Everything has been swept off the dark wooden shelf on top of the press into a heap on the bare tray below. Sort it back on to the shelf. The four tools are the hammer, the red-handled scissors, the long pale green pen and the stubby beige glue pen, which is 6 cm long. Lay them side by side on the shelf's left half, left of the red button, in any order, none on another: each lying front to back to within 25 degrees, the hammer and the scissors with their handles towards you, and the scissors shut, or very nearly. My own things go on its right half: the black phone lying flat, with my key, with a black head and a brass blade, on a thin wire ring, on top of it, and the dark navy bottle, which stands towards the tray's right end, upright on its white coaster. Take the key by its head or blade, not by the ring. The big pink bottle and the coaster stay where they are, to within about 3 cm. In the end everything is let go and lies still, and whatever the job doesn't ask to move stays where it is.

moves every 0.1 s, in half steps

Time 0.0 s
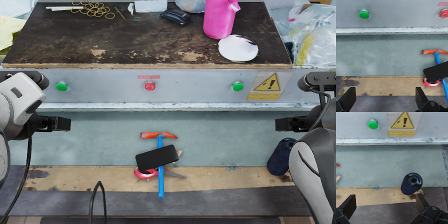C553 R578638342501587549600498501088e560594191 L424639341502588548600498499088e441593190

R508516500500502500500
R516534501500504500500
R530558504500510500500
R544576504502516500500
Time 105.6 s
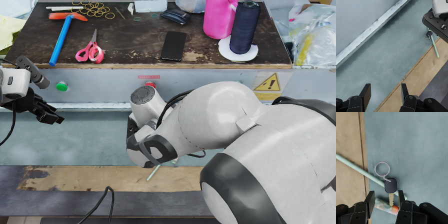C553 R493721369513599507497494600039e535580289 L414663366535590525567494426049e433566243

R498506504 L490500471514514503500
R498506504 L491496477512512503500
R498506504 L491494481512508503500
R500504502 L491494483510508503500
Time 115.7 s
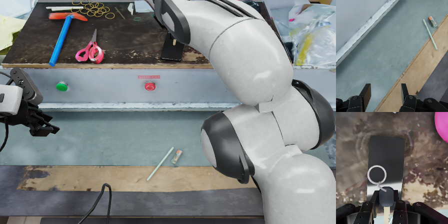C553 R503640433500599514600501490024e539595311 L412665360536589528562500422049e433567236

R498550532500516498490
R499544518500512498490
R497534512500510498490
R498532508500510498490
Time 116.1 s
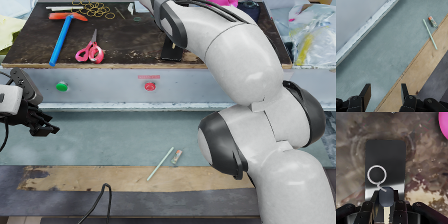C553 R503645435501599513599501487024e539599314 L412665360536589528562500422049e433567236

R500532506500508498490
R500530504500508498490
R500528504500508498490
R498528502500508498490
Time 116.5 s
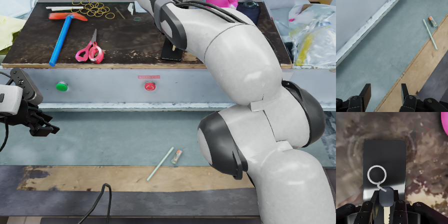C553 R503648436501599513599501487024e539599314 L412665360536589528562500422049e433567236

R498526500502508498490
R498526500502506498490
R498522496500506498490
R500516492500506498490
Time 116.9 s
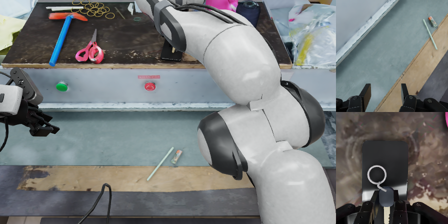C553 R503651437501599514599501487024e539599314 L412665360536589528562500422049e433567236

R500512492500506498490
R500510492500506498490
R500508492500506498490
R500508492500506496490
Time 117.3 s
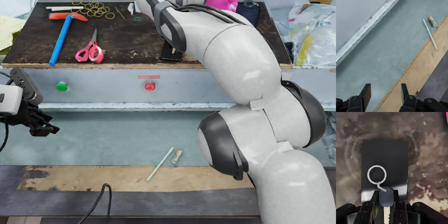C553 R503652437501599514599501487024e539599314 L412665360536589528562500422049e433567236

R500506492500506496490
R500506492500506496490
R500506494500506496490
R502504494500506496490
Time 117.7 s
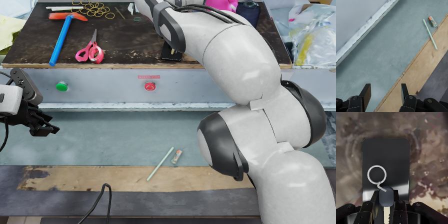C553 R502652436500599514599502486024e538598313 L412665360536589528562500422049e433567236

R506504496
R508504498
R508504500
R508504500
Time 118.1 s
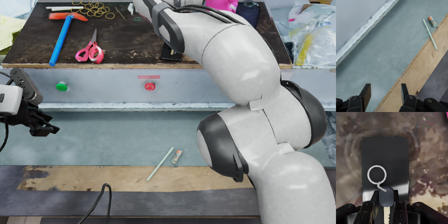C553 R502652436501599514599501484024e538598313 L412665360536589528562500422049e433567236

R506504502
R504504502
R504504500
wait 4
R500498500
R500494500
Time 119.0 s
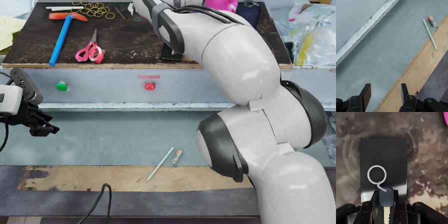C553 R503652436502599514599500484024e538598313 L412665360536589528562500422049e433567236

R500492500498500500520 L516508501
R500492500498500500520 L534518500
R500492500498500500520 L558532499496496502500
R498490502500500500510 L576544500494492504500
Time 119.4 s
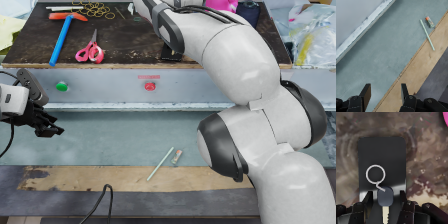C553 R504652436503599514599499484044e538598313 L417667359536590526561498421049e433567236

R496488502 L566538502498490506500
R496478502 L568540502498490506494
R496466500 L570540500498488506494
R496460500 L576542498498486506500
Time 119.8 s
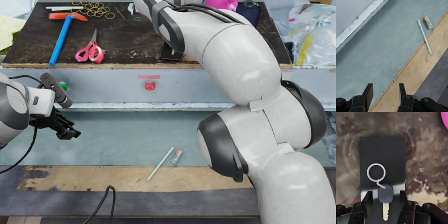C553 R503650435503599513599499484044e538597313 L427672360533592523563497423043e435567237

R501456490500500502500 L582546498498486508500
R507452482 L586548499498486508500
R512448473500498504500 L586550499498486506500
R509458474 L560538499500488504500
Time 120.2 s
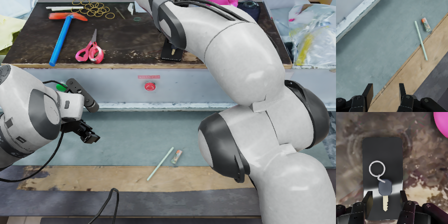C553 R504644434503599514599500484044e539596311 L440679359528594521567497425043e436567238

R519464453500492506500 L558540501498488504495
R528474429500484508500 L560544501498488504495
R535476412499478510500 L574550502498486506500
R526482423501480510500 L558540503498488504500
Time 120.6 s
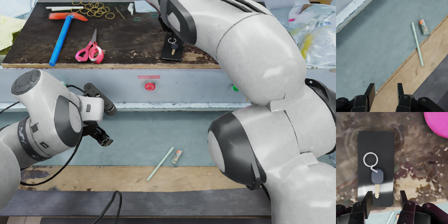C553 R508640429501599514599501487044e541589306 L448683359525595519569497428038e438566240

R525490411503478512500 L560542503498488504500
R523500403503474514500 L560544505498488504500
R526506393505470516500 L570550504498488504500
R517506407503474514500 L558544503498490504500
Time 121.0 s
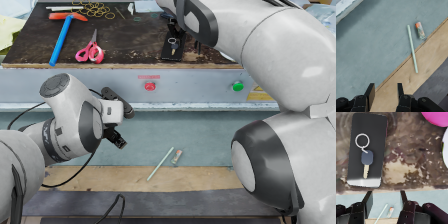C553 R514638418496599514600504497044e548578293 L460689359521596517572497430038e440566245

R517508403505474516500 L560546503498488504495
R517510401507472518500 L560550505498488506495
R522514395509470521500 L568554508498488506500
R517510413507476518500 L554544509498490506500
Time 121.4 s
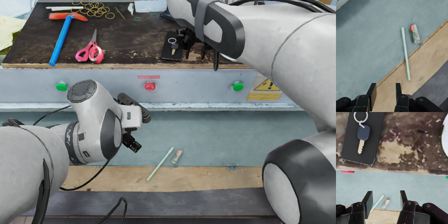C553 R518639408491599514599508507044e553571282 L468694358519597516574497433032e442566250

R521510409509476519500 L555548511498490506500
R523510407511474517500 L555552513498490506500
R527512401511472519500 L563560513498490506500
R521510417511476517500 L553552513498490504500
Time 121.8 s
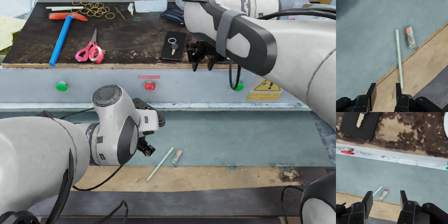C553 R523641397485598514598513518044e560567270 L477700358515598514577498436032e444566257

R523508417511476515500 L551556515498490504500
R525508413513476515500 L549562515498490506500
R527510407515474515500 L553570515498490506500
R520508423513478513500 L545558514498492502500
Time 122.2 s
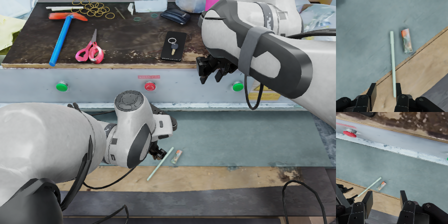C553 R529643384479597515594516530044e566566257 L485709358509599512579500439032e446568268

R522508419515478513500 L537558516498492500500
R523508417515476513500 L529558516498492500500
R527510409517474511500 L527562516498492502500
R522506427515480511500 L523550513500492500500
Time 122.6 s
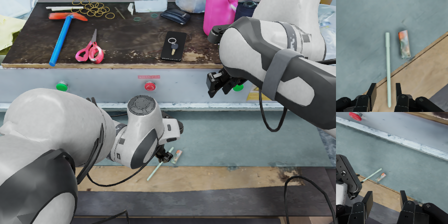C553 R534645374475596515590517540044e572566246 L489717359507599510581500441032e447570278

R524506423518480509500 L517546513
R528508421520478507500 L511540513
R535512414520474505500 L505538512
R530510430518480503500 L505530510
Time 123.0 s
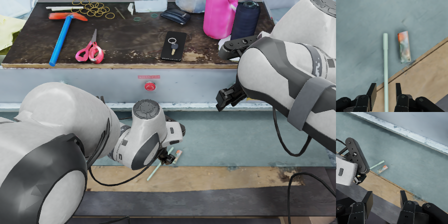C553 R539646363471594517585517549044e578569234 L490722360507599509582500442032e448573284

R536512430520478503500 L505520510
R542516430522478501500 L506512508
R550522425522476501500e530554387 L504506508
R539518440520480501500e521548405 L504504506
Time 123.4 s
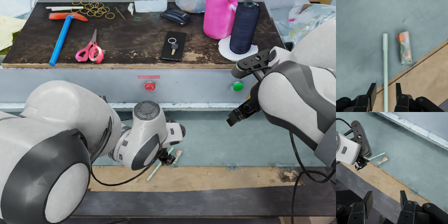C553 R545648354470594518581515557044e582573224 L490724360507599509582500442032e448574286

R547524450522480501500 L502502506
R556530459522476499500 L502502506
R558534467520478499500 L502504502
R560540493522476499500
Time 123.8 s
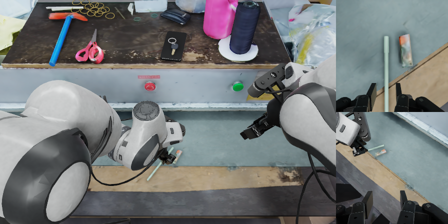C553 R554653347468592521574511566044e585579214 L491724361508599510582500443032e448574286

R559544519522476499500
R554542535522476499500
R544540546518478499500
R531532552516480499500 L498498498
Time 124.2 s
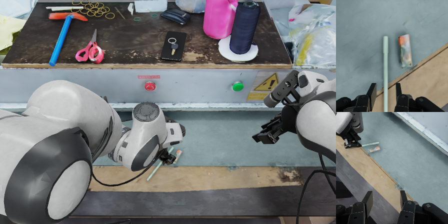C553 R563659350465591525568506574044e587579215 L491725361508599511582499443032e448574287

R519526553514484499500
R515520551512486499500
R512510545510488499500
R510506541510490499500
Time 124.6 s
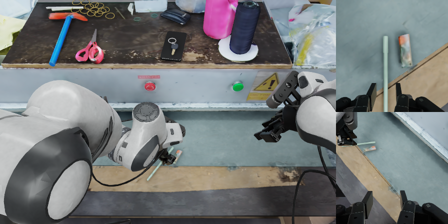C553 R566663354464590525564504577044e589577221 L491725361508599511582499443032e448574287

R508502538508492498500
R506502536508494500500
R506500534508494500500
R506500534508496500500
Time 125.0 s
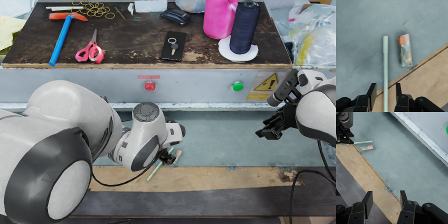C553 R568664357465590525562503578044e589575224 L491725361508599511582499443032e448574287

R504500534508496500500
R500498528508496502500
R497496524508496502500
R495494520508496502500
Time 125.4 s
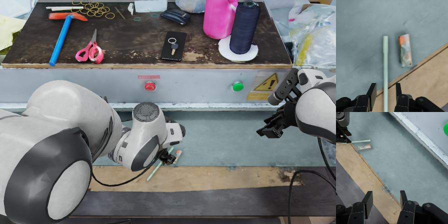C553 R569665359465590525562502578044e589574226 L491725361508599511582500443032e448574287

R493492520508496502500
R493492518508498502500
R493492518508498502500
R493494514506498502500
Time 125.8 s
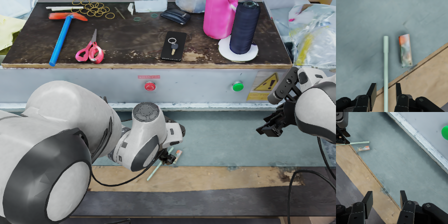C553 R569664360465590527561500579044e589574227 L491724361508599511582500443032e448574287

R493496510
R498498506
hold
hold
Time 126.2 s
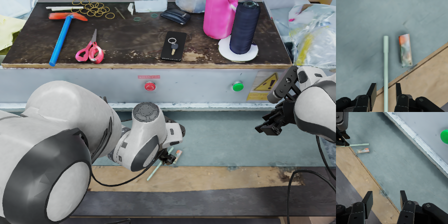C553 R568664361464589528561500579044e589574227 L491724361508599511582500443032e448574286

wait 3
L500508504
L502516508
L503524510
L505530510
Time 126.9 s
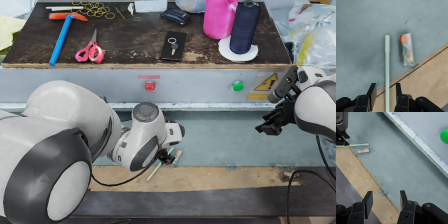C553 R568664361464589528561500579044e589574227 L490725361507599511582500443032e448574287

L509536511
L511538513
L513538515
L513536517
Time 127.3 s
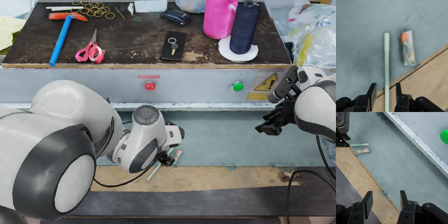C553 R568664361464589528561500579044e589574227 L490728361507599511582500443032e449575289

L513534517
L513532517
L511530515
L509528513
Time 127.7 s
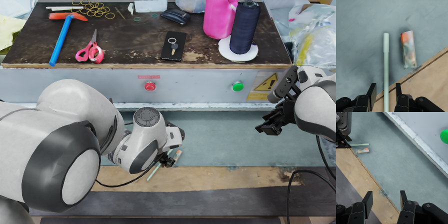C553 R568664361464589528561500579044e589574227 L490730361507599511582500443032e450577292

L509526513
L509522513
L509520513
L509518515
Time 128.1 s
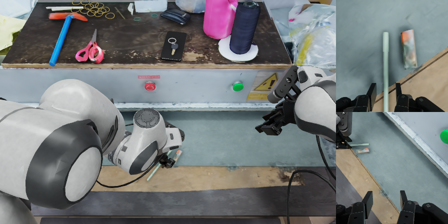C553 R568664361464589528561500579044e589574227 L490732361507599511582500443032e450577293

L509516515
L509516515
L509516513
L509514511
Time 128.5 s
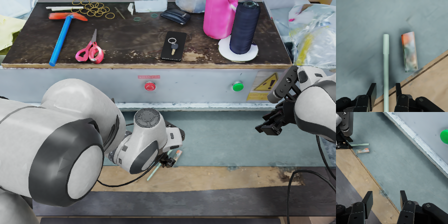C553 R568664361464589528561500579044e589574227 L491732362507599511582500443032e450578294

L506512506
L504506504
hold
hold
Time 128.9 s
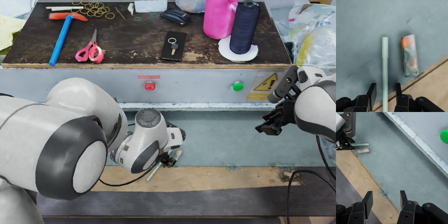C553 R568664361464589528561500579044e589574227 L491734363508599510582499443032e451579296

L498496500
L498496498
L498496498
L498496498
L498496498
L498496498
L498496498
L498496498
L498496498
L498496498
L498496498
L498496498
L498498496
L498500496
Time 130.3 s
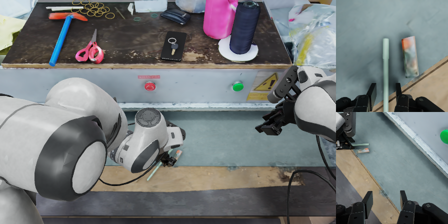C553 R568664361464589528561500579044e589574227 L491734363508599511582500443032e451579295

L498500496
L498500496
hold
hold
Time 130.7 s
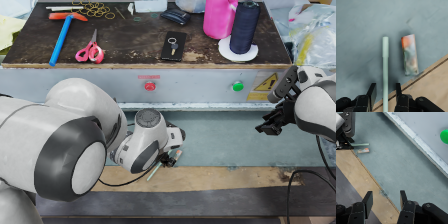C553 R568664361464589528561500579044e589574227 L491734363508599511582500443032e451579295

hold
hold
L500500500498500502468
L500500500498500502468
L500500500498500502471
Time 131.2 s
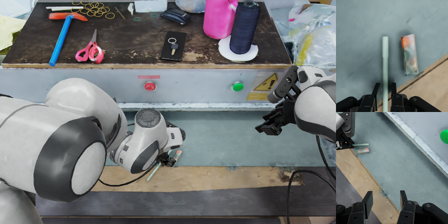C553 R568664361464589528561500579044e589574227 L491734362508599511582500443015e451579295

L500500500498500502481
L500500502498500502490
L500500502498500500491
L500500502500500500491
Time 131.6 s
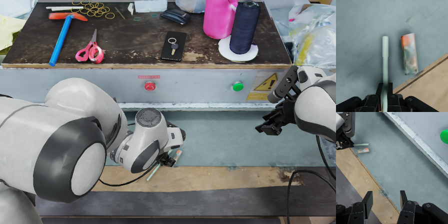C553 R568664361464589528561500579044e589574227 L491733362507599510582500443010e451579295

L502502504
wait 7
L500490500
L500478500
L500454500
L498430498
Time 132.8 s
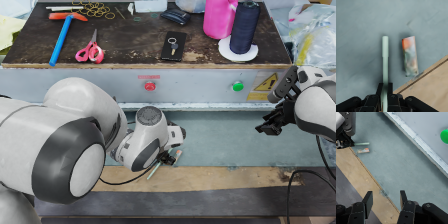C553 R568664361464589527561500579044e589574227 L491731363507599510583500444010e450578293

L494400500
L488378499500500500491
L478358503500494500491
L472346504500490500491
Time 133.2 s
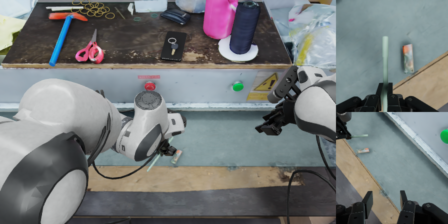C553 R568664361464589527561500579044e589574227 L491716365507599510585500447010e448572282

L466340508500488500491
L463340510500488500491
L461342514500486500491
L459346516500486498491
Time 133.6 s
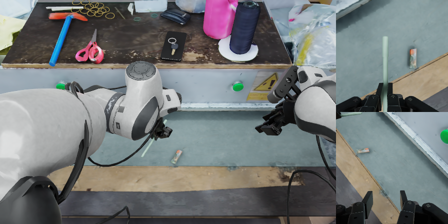C553 R568664361464589527561500579044e589574227 L486692369505599511589501454010e446567266

L457352520498484498491
L455354524498484498491
L456358530498484496491
L458360536498482496491
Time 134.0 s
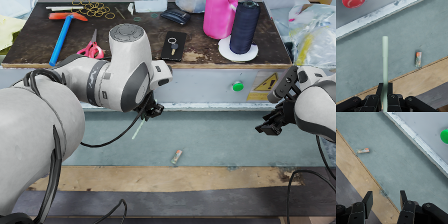C553 R568664361464589527561500579044e589574227 L479670373503599512592502462010e444566256

L457366546498480496491
L457372554498480496491
L456382572498480496491
L453392586498482498491
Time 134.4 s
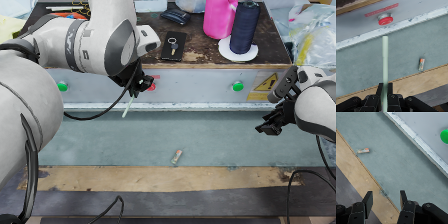C553 R568664361464589528561500579044e589574227 L471649380503599513596501472010e443566255

L457418596496484498491
L462444600496486500491
L466462602496486500491
L480482581496492500491
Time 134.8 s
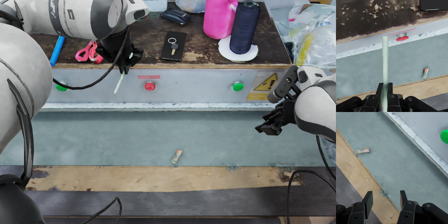C553 R568664361464589528561500579044e589574227 L465637392502599513598500479010e442567264

L481490583496492500491
L477490589496492500491
L473488599496490500491
L478492581496492498491
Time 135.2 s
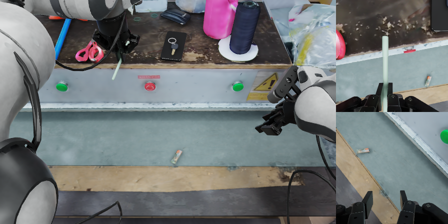C553 R568664361464589528561500579044e589574227 L462635402502599513599501484010e441569274

L477500587498492498491
L477504593498490498491
L474504603498490500491
L481506585498492500491
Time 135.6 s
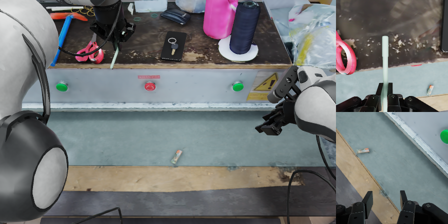C553 R568664361464589528561500579044e589574227 L459634411501599513599500489010e441572284

L481512591498492498491
L479514595498490498491
L474514605498490498491
L479514587498492498491
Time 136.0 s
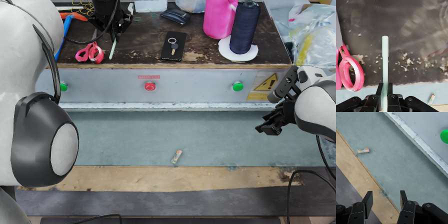C553 R568664361464589528561500579044e589574227 L455635424501599512600500494010e440579296

L481524589500492498491
L483530593500492500491
L483532595500490500491
L483548589500492500491
